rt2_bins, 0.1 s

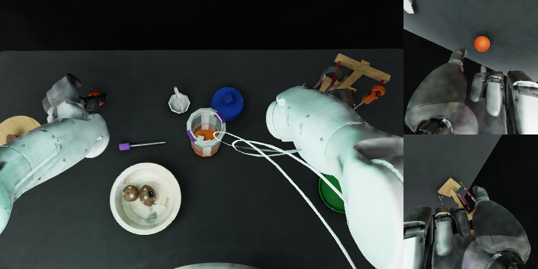R 526 -268 149, 42 2 -91, 28 95 15, 60, tips -60 -56 201, -57 -128 201, -26 -72 102, -8 -80 92, 10 -87 83. L 581 292 72, 32 -18 -93, 48 88 0, 57, tips -51 64 196, -50 131 196, -23 77 100, -6 82 91, 13 89 80. Camera 243 18 951, 24 -1 -97, -3 -100 0

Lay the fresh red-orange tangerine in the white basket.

0 128 128 128 128 128 128 89 128 128 128 128 128 128 128 128 128 128 128 128 128 128 128 129 127 126 128 128 127 100 128 128 128 128 128 128 128 128 128 128 128 128 128 128 128
